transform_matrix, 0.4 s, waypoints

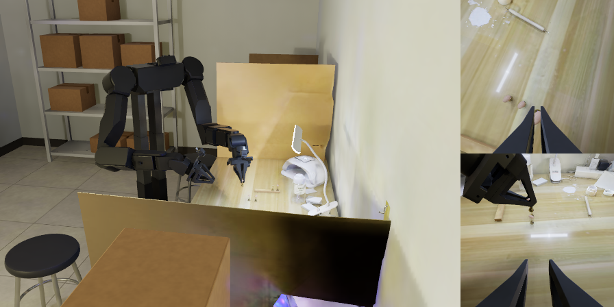R 537 -90 90, 72 55 -42, 61 -79 -1, 23. L 629 1 93, 54 -31 -79, -49 -87 0, 6. Camera 1806 -1099 797, -71 62 -34, 66 75 0
right matrix: 0.340 0.607 0.718 0.537 0.251 -0.794 0.553 -0.090 0.906 -0.008 -0.423 0.090; gripper: 0.023
left matrix: 0.684 -0.495 0.536 0.629 -0.389 -0.869 -0.306 0.001 0.617 0.001 -0.787 0.093; gripper: 0.006

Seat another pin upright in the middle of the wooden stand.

right matrix: 0.339 0.608 0.718 0.538 0.251 -0.794 0.554 -0.090 0.907 -0.007 -0.421 0.090; gripper: 0.024
left matrix: 0.722 -0.379 0.579 0.650 -0.300 -0.925 -0.232 0.125 0.624 -0.006 -0.782 0.080; gripper: 0.000
